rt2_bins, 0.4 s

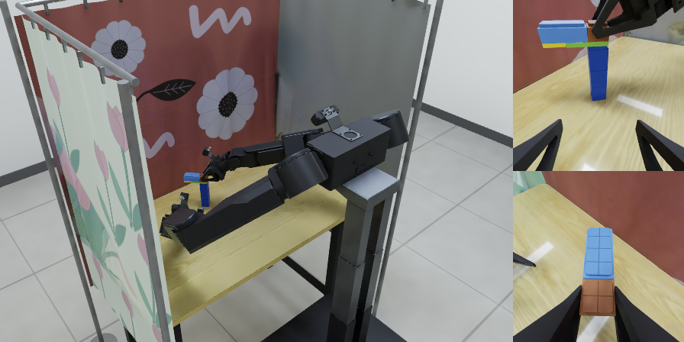R 583 157 144, 58 55 -60, 70 -72 1, 30. L 508 265 79, 54 -80 -24, -83 -56 0, 76. Camera -789 1011 1269, 64 -52 -56, -64 -77 0

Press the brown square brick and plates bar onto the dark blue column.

0 124 121 113 122 136 126 255 128 128 128 128 128 128 60
